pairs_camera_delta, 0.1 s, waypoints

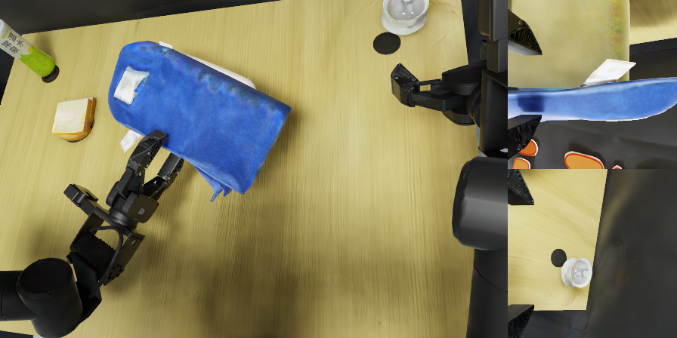R 269 -165 522, 0 -56 83, 96 -24 -16, 108. L -153 -52 668, 50 -85 15, -25 -30 -92, 73. Camera 712, -25 -30 -92

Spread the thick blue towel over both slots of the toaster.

L: position x=+2 y=-7 z=-1 rotation rx=+0.3 ry=+0.1 rz=-0.1 grip=-1
